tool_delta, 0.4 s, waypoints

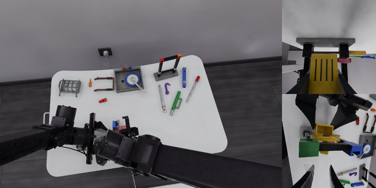R -43 606 80, -21 92 33, -16 -37 92, 26. L -112 678 93, 77 64 2, -2 0 100, 40. Camera 743, 0 93 37, 100 0 0

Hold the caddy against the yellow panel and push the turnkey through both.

R473511505572507514499 L500500500500500500460
